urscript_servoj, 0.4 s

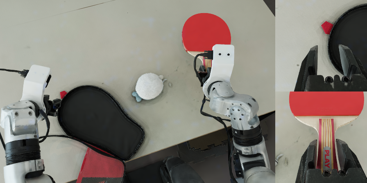R joints -20 -24 -14 -20 58 66 -50, 346 -260 93, 77 -32 -55, -38 -92 1, 31. L joints -61 43 -30 38 -19 58 -44, 407 198 67, 47 -26 -84, -49 -87 0, 34. Camera 93 50 701, 38 -13 -92, -33 -94 0
servoj([-0.3423, -0.4228, -0.2369, -0.3422, 1.0049, 1.1472, -0.8648]) # right
rq_move(160) # right
servoj([-1.0645, 0.7529, -0.5243, 0.6704, -0.3279, 1.0162, -0.7705]) # left
rq_move(151) # left

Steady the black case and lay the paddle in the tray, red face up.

servoj([-0.2901, -0.3870, -0.1843, -0.4907, 1.0747, 1.2178, -0.8962]) # right
rq_move(255) # right
servoj([-1.0563, 0.7235, -0.5206, 0.8046, -0.3313, 0.9250, -0.8143]) # left
rq_move(185) # left
